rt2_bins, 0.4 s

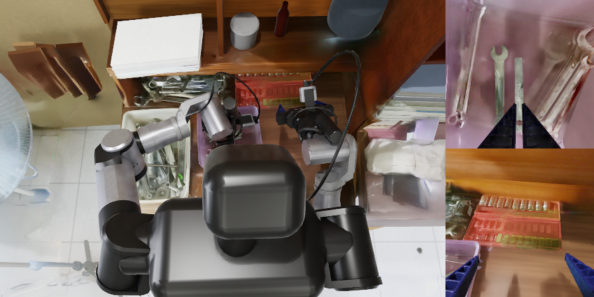R 438 -223 194, 80 11 -60, 13 -99 0, 103. L 376 7 48, 9 -16 -98, -97 -26 -5, 9. Camera -40 15 1210, 32 0 -95, -4 -100 -1

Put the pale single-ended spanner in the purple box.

0 128 128 128 128 128 128 0 129 126 116 128 128 128 255
